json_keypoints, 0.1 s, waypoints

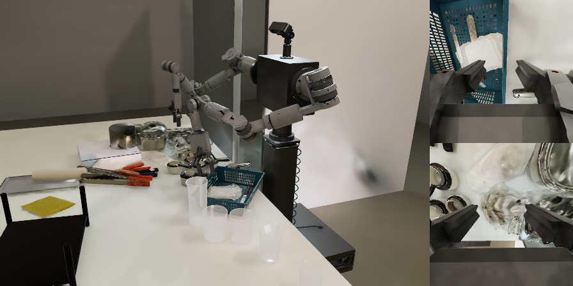R 401 -481 213, 0 0 -100, -2 -100 0, 74. L 390 53 115, -15 18 -97, 75 -62 -23, 54. Camera 934 1679 900, -32 -88 -34, -94 34 0
{"right": {"points": [400.2, -481.0, 333.4, 401.3, -434.3, 213.3, 399.8, -528.5, 213.6]}, "left": {"points": [407.9, 31.3, 232.1, 418.2, 29.7, 106.9, 362.6, 75.8, 123.7]}}

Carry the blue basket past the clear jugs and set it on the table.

{"right": {"points": [398.3, -479.9, 333.3, 399.2, -433.1, 213.1, 397.8, -527.3, 213.4]}, "left": {"points": [407.8, 33.4, 174.3, 415.7, 33.9, 50.0, 366.5, 75.4, 64.6]}}
